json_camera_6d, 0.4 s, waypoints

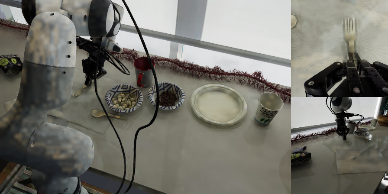R -246 -62 1273, -37 88 30, -76 -47 44, 8. Camera 912, 0 -68 -73
{"arm": {"position": [-0.246, -0.062, 1.273], "rotation": [-0.531, 0.065, -0.845, -0.764, -0.468, 0.444], "gripper": 0.008}}

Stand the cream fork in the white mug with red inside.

{"arm": {"position": [-0.229, -0.117, 1.217], "rotation": [-0.629, 0.128, -0.767, -0.717, -0.476, 0.509], "gripper": 0.000}}
